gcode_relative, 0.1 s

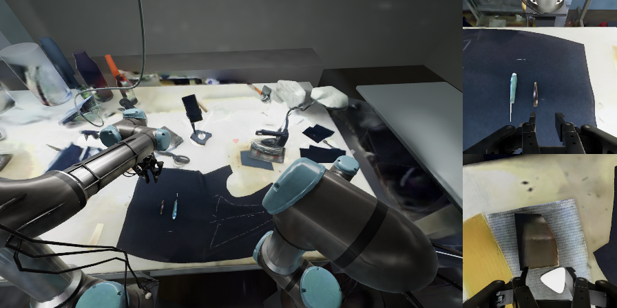R 335 -472 51, 0 0 -100, 17 99 0, 56. L 463 287 144, -38 0 -93, 0 100 0, 32. Camera -51 -59 907, 65 -3 -76, -6 -100 -1

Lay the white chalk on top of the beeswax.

T1 G91 G1 X1.4 Y0.2 Z-1.4 A0.0 B0.0 C0.0 S55.6
T2 G91 G1 X0.0 Y0.0 Z0.0 A0.0 B0.0 C0.0 S31.6
